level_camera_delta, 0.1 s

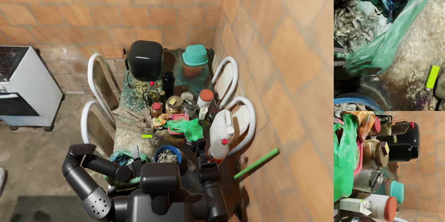R 204 1153 557, -16 24 96, 99 0 17, 107. L -137 1240 369, 1 95 32, 95 -11 30, 14. Camera 1379, 2 84 55, 100 -2 0

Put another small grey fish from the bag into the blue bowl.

L492500497500500500501
